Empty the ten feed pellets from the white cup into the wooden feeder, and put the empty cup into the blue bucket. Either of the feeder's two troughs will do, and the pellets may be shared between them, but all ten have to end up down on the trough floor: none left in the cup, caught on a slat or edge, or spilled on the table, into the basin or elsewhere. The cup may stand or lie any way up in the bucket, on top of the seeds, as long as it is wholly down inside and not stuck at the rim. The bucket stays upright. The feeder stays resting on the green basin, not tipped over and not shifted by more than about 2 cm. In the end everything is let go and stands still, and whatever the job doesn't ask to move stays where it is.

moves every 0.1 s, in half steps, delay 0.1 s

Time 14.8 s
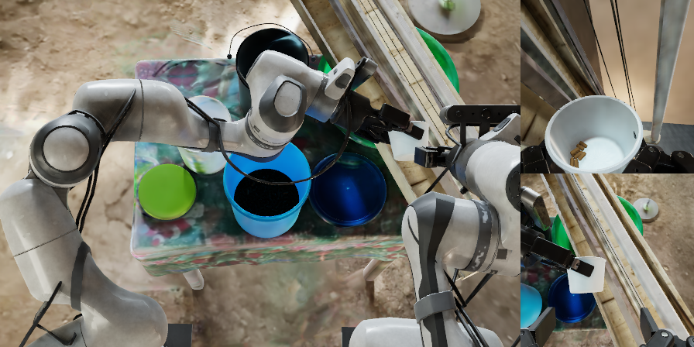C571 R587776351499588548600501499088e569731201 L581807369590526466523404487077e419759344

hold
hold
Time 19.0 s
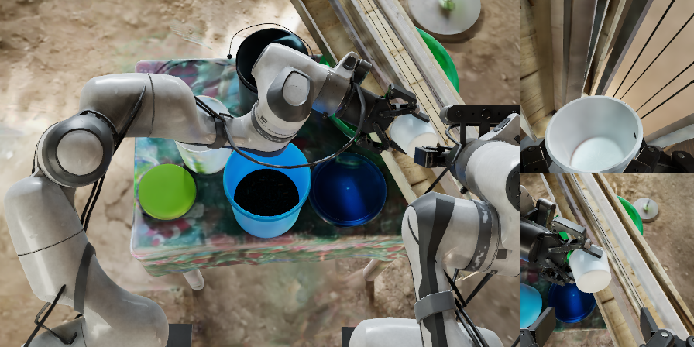C571 R587776351499588548600501499088e569731201 L582803371589531466545427552077e424748339

L345446450538504573490
L320480449542502585490
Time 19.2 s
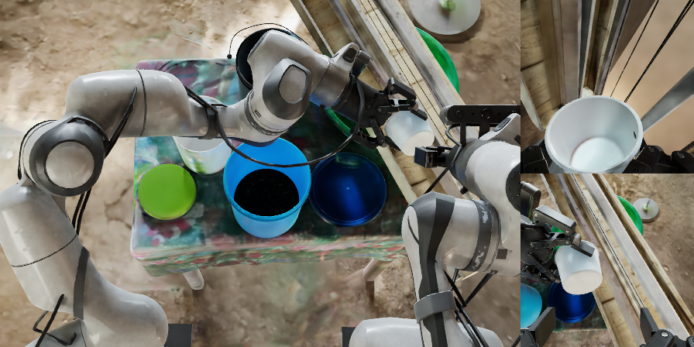C571 R587776351499588548600501499088e569731201 L575793368584543467555429545077e422734330

L304522453542500591490e505320283
L300550460542500591490e521358288
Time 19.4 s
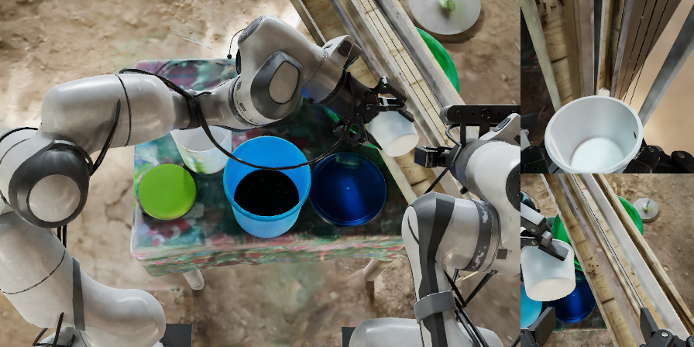C571 R587776351499588548600501499088e569731201 L566790365576557469565434539077e421724320

L297562467539500589490
L299564473536500586490
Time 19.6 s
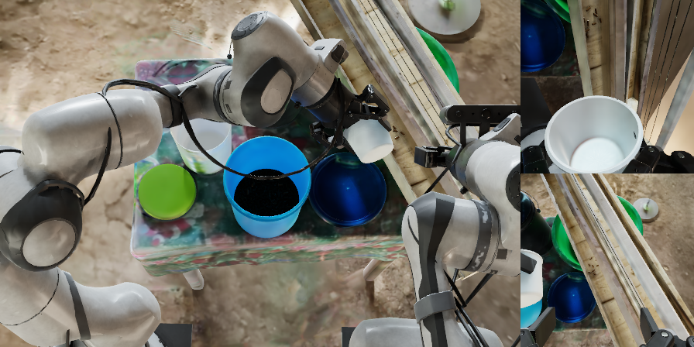C571 R587776351499588548600501499088e569731201 L553790361562575475578446532077e421713306

L301568474535502582490
L307562473534504576490
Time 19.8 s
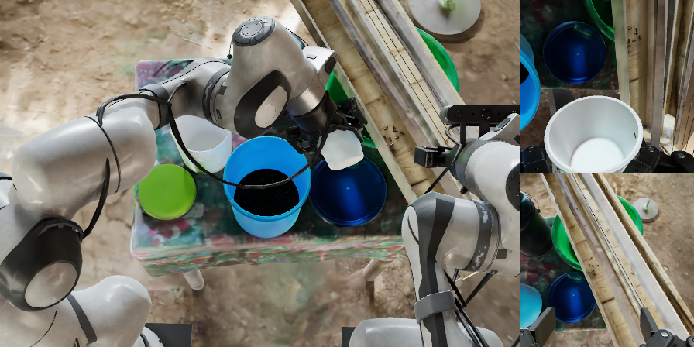C571 R587776351499588548600501499088e569731201 L535796359537592485591468526077e422707292

L333552471529506561490
L358542471523506548490
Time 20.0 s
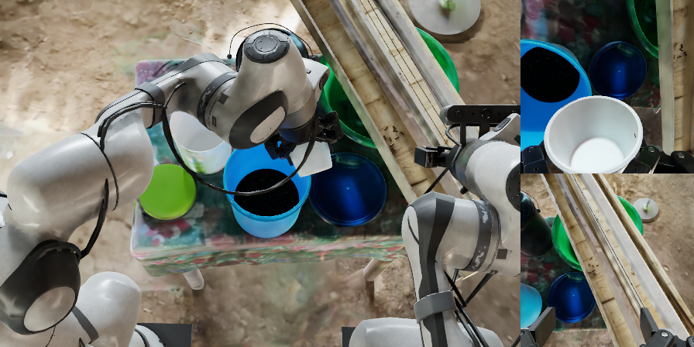C571 R587776351499588548600501499088e569731201 L524800358521597490595482524077e422706288

L395528473517506531490
L422520473513508520490e452502470
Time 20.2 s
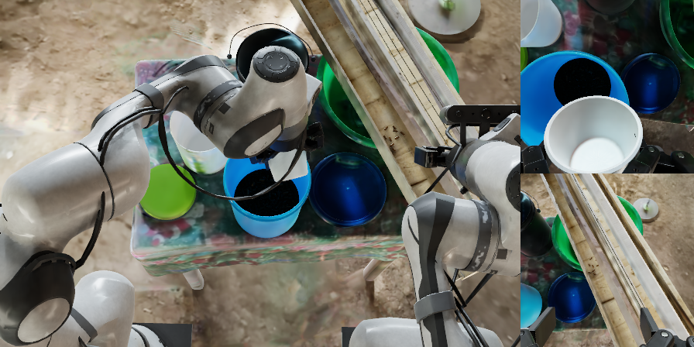C571 R587776351499588548600501499088e569731201 L513804357506600495597495522077e421705285

L454506478510506508490e458504477
L474498484506506501490
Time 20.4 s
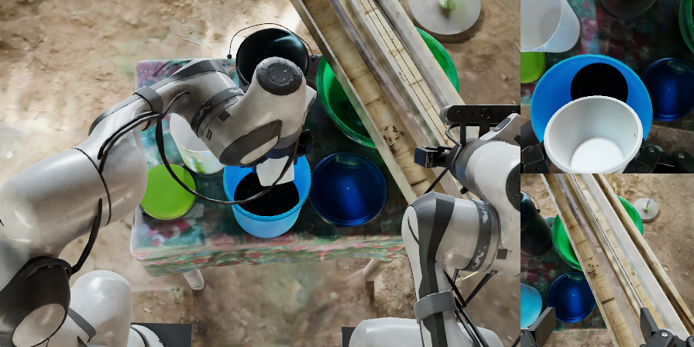C571 R587776351499588548600501499088e569731201 L508807356499600498598501522077e420705284

L487492487505506497490
L493488487505504495490
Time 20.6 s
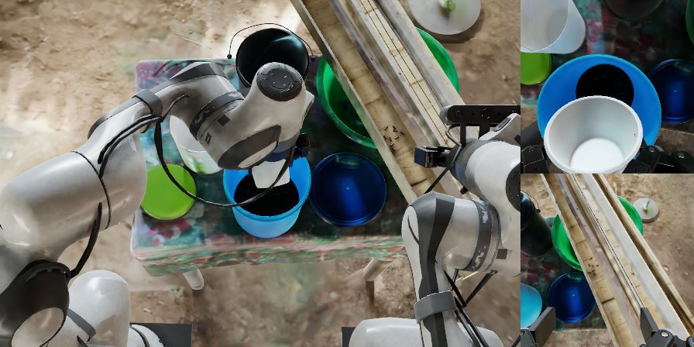C571 R587776351499588548600501499088e569731201 L506808355497600498598503521077e419705283

L495488489504504493490
L495488489503504493490
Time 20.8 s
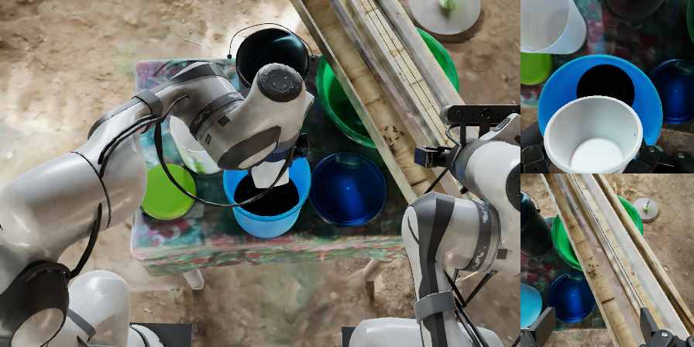C571 R587776351499588548600501499088e569731201 L506807355497600499598503521077e419705283

L496488491503504493490
L498490492503504493490
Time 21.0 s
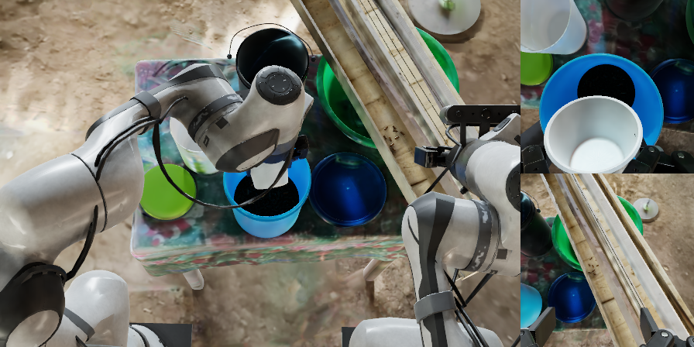C571 R587776351499588548600501499088e569731201 L506807354498600499598503520077e418705282

L501494496
L503498497
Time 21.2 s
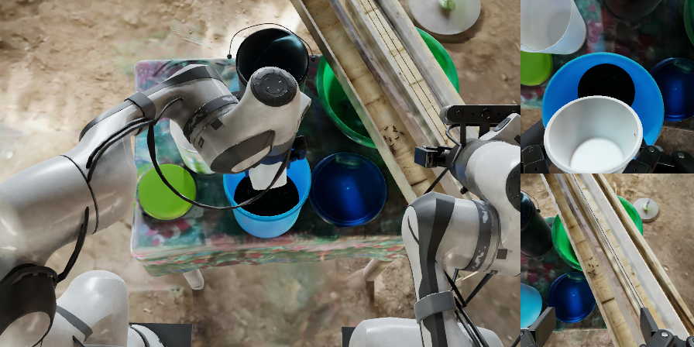C571 R587776351499588548600501499088e569731201 L505806353499600500598501519077e415706282

L504502501
L505504505
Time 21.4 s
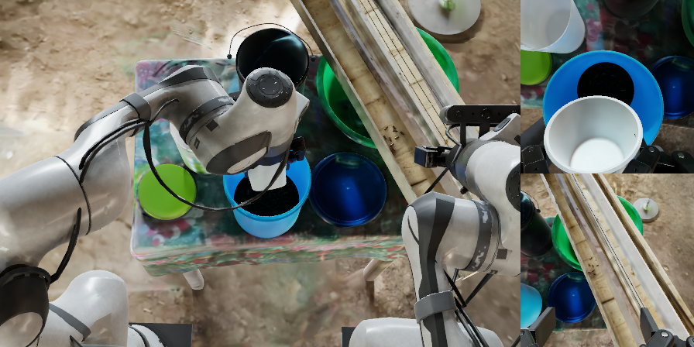C571 R587776351499588548600501499088e569731201 L505805353500600500598500519077e413706282

L505504505
L503504505
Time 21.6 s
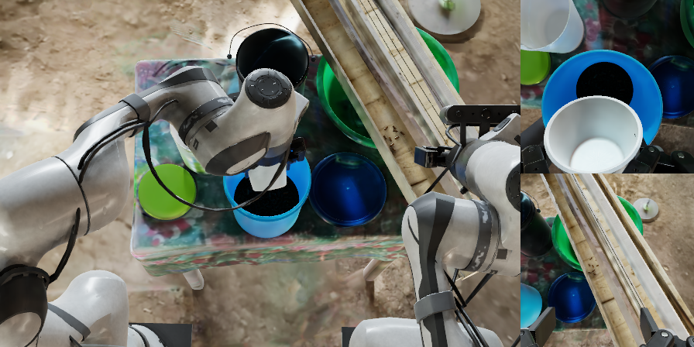C571 R587776351499588548600501499088e569731201 L505806353501600500598499519077e413706282

L503504505
L501504506
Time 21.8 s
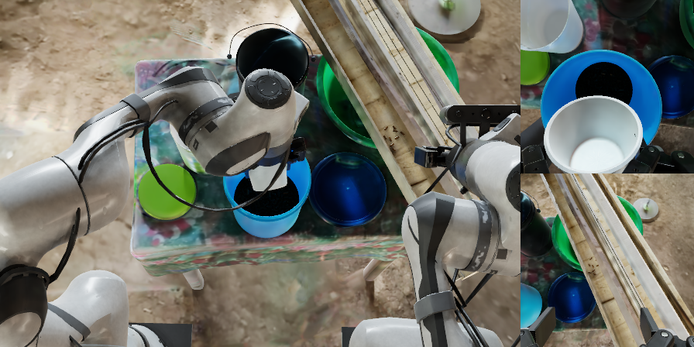C571 R587776351499588548600501499088e569731201 L505806353501600500598499519077e413706282

L501502506
L501502504
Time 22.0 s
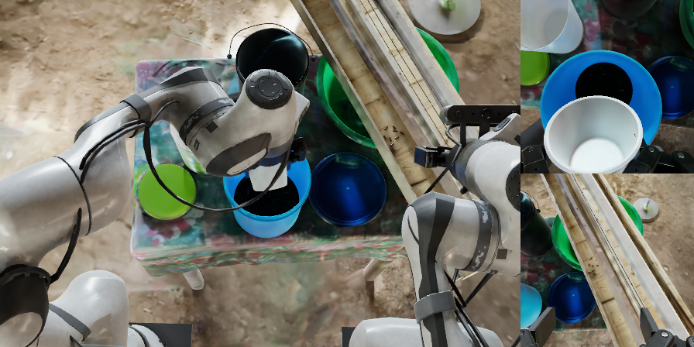C571 R587776351499588548600501499088e569731201 L505806353501600500598499519077e414706282

hold
L501498504
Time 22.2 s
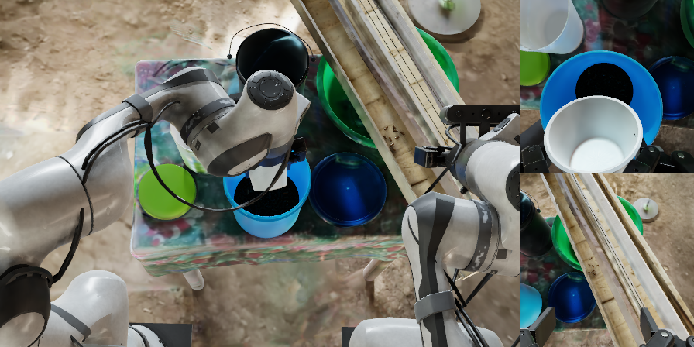C571 R587776351499588548600501499088e569731201 L505806353500600501598500519077e414706282

L501496504
L500496502
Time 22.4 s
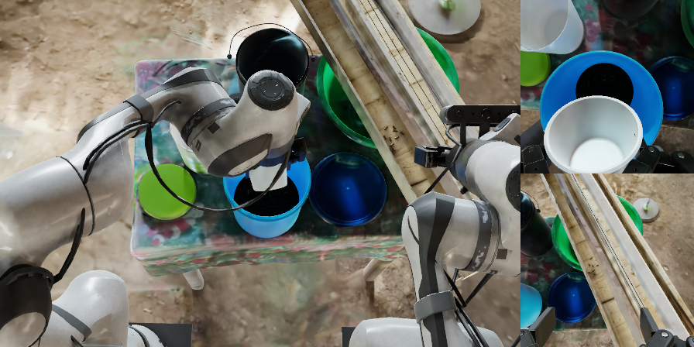C571 R587776351499588548600501499088e569731201 L506806353500600501598500519077e414706282

L500496502
hold
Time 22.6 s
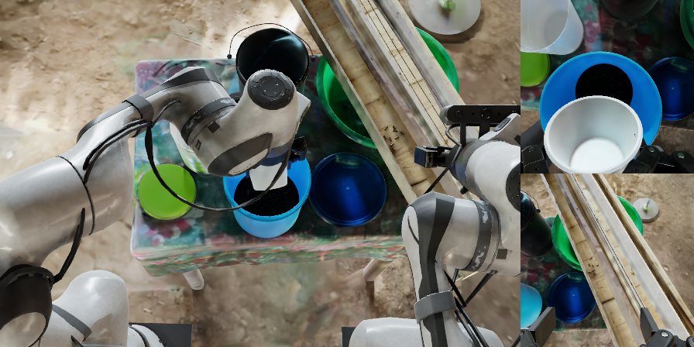C571 R587776351499588548600501499088e569731201 L506806354500600501598500519077e415706282

hold
hold
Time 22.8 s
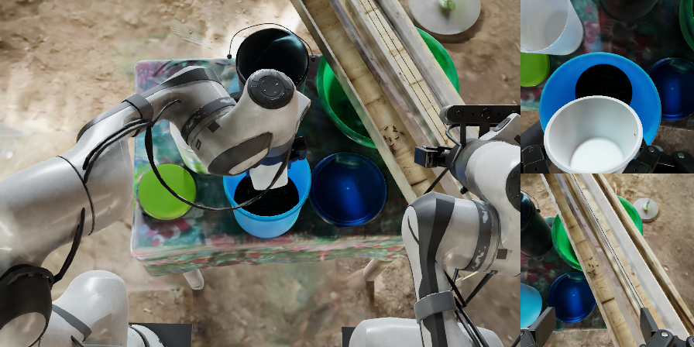C571 R587776351499588548600501499088e569731201 L506806354500600501598500519077e415705282

hold
L500522502
L499546506
L501586506
L505618503
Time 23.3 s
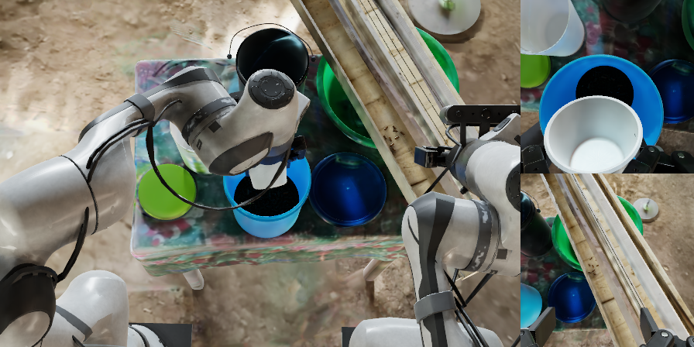C571 R587776351499588548600501499088e569731201 L505810355499600502598500520077e417705282

L505640495
L506648490
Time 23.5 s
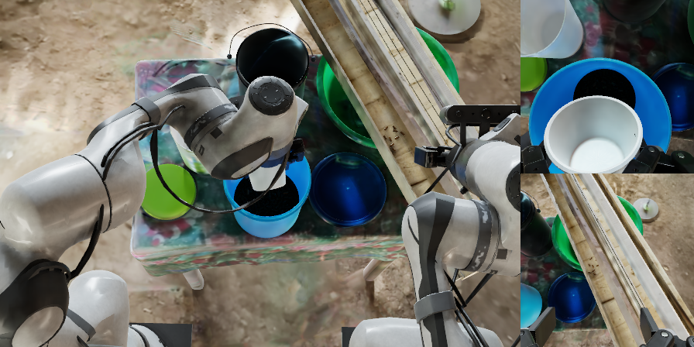C571 R587776351499588548600501499088e569731201 L505817356499600502598500520077e421705283

L506636492
L505622495
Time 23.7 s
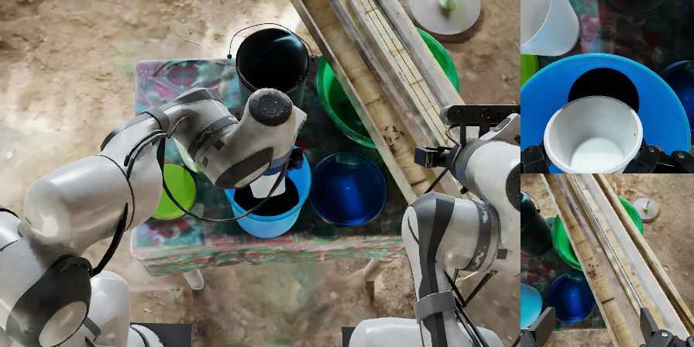C571 R587776351499588548600501499088e569731201 L505830355500600501598500520077e429704284

L504602499
L502588501
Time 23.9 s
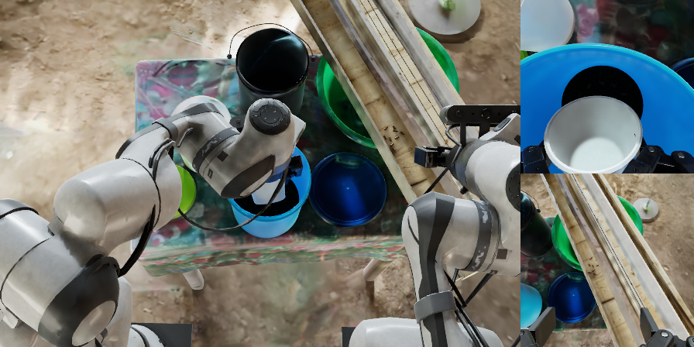C571 R587776351499588548600501499088e569731201 L506837354500600500598500520077e437704284

L500572502
L499562502
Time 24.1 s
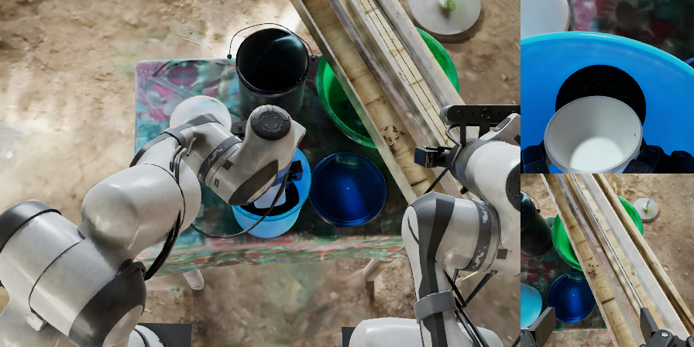C571 R587776351499588548600501499088e569731201 L506843354500600500598500520077e445705283

L497548503
L498538500
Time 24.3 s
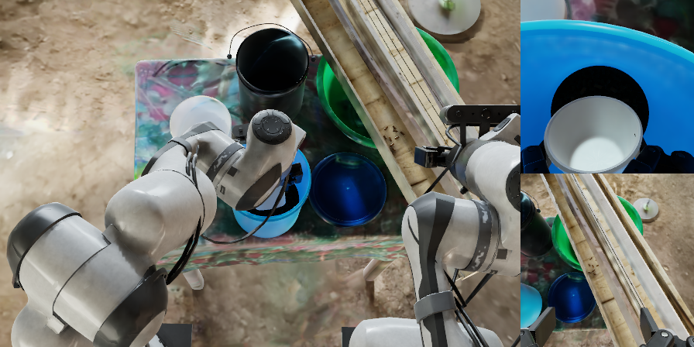C571 R587776351499588548600501499088e569731201 L506846355499600500598501520077e450706282

L500526498
L501516496
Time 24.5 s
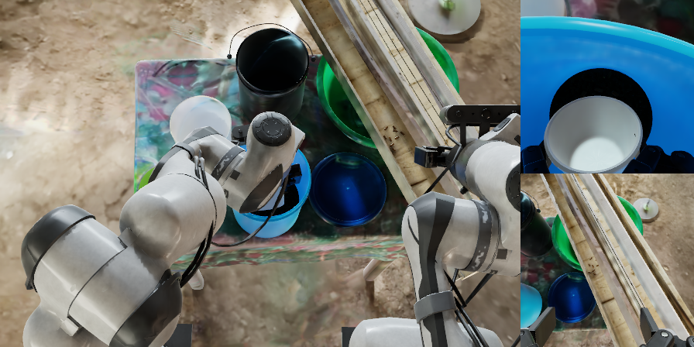C571 R587776351499588548600501499088e569731201 L505848355498600501598501520077e453706281

L503510495
L503506495
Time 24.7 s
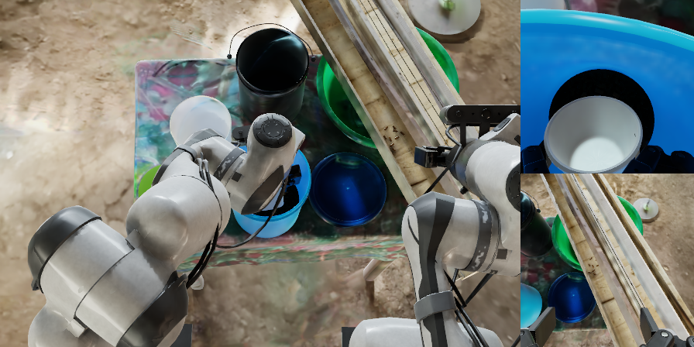C571 R587776351499588548600501499088e569731201 L505849356498600501598502520077e455707281

L505506495
L505506495
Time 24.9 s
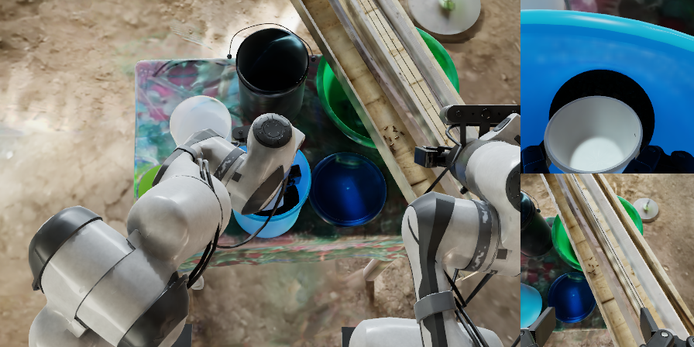C571 R587776351499588548600501499088e569731201 L505849356498600501598502519077e455707281

L503506493
L499504494
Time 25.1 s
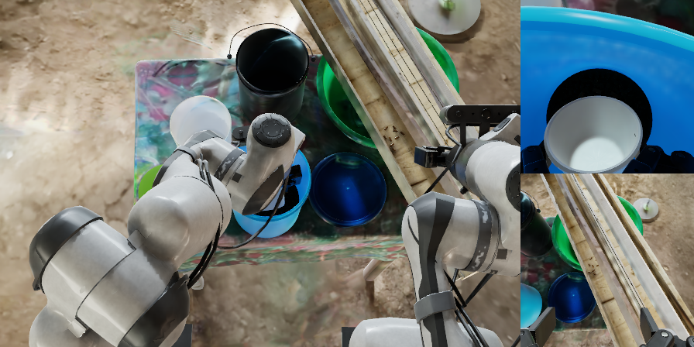C571 R587776351499588548600501499088e569731201 L506849355499600501598500519077e455707281

L497504497
hold
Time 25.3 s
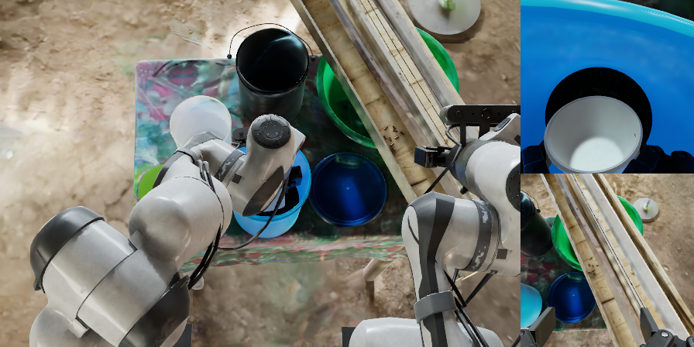C571 R587776351499588548600501499088e569731201 L506850355500600501598500519077e455707281

hold
hold
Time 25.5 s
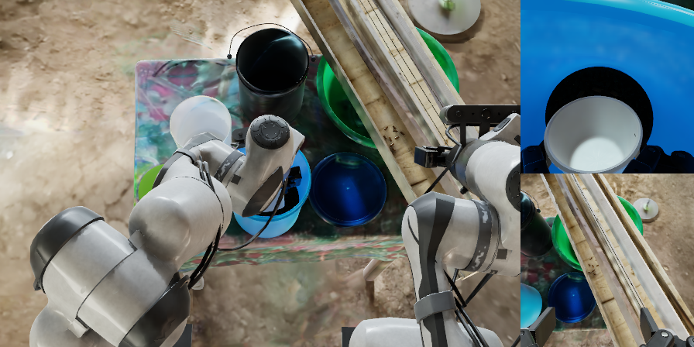C571 R587776351499588548600501499088e569731201 L506850355500600501598500519077e455707281

hold
hold
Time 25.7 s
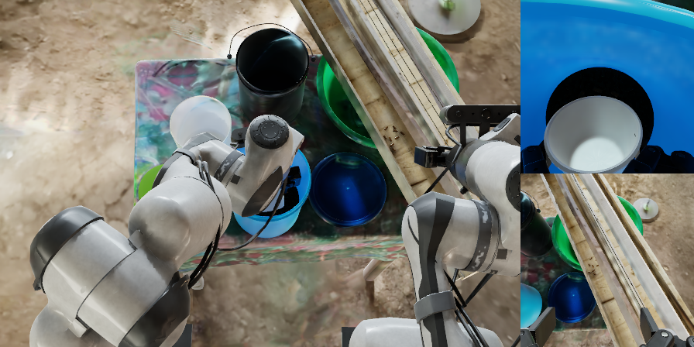C571 R587776351499588548600501499088e569731201 L506850355500600501598500519077e455707281

hold
L502498500498500500514
L500498500498498500511
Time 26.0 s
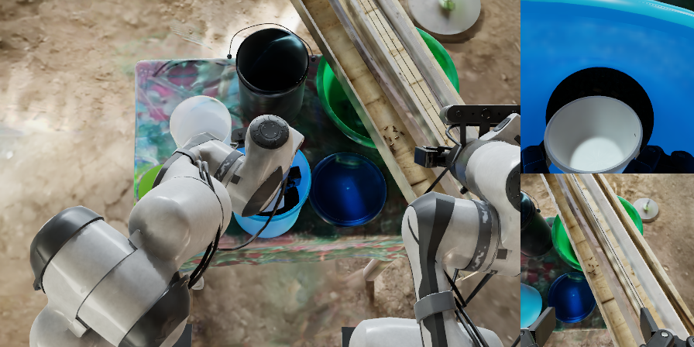C571 R587776351499588548600501499088e569731201 L506850355500600501598500519077e455707281

L500498500498498500511
L500498500500500500506
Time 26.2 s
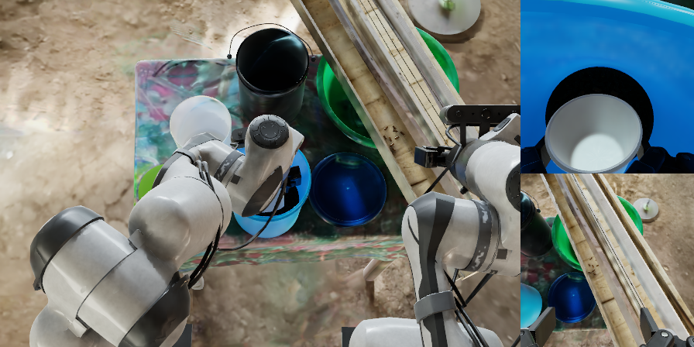C571 R587776351499588548600501499088e569731201 L506850355500600500598500519089e455707281

hold
hold
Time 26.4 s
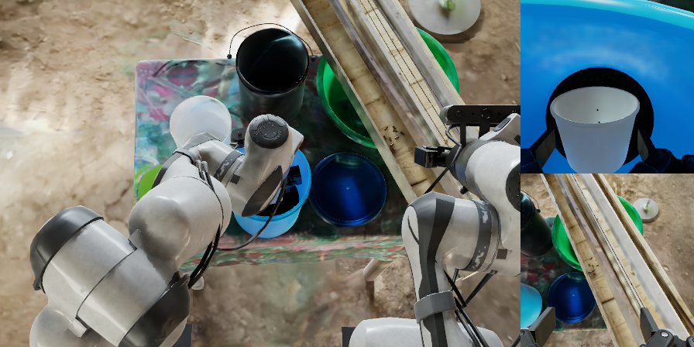C571 R587776351499588548600501499088e569731201 L506850355500600500598500519088e455707281

hold
hold
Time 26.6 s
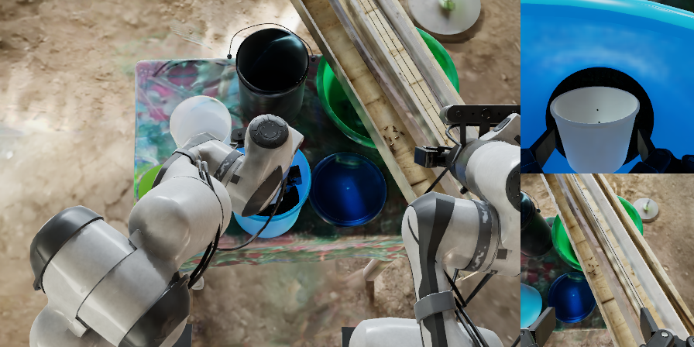C571 R587776351499588548600501499088e569731201 L506850355500600500598500519088e455707281

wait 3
L502472500
L502444500
L500398498
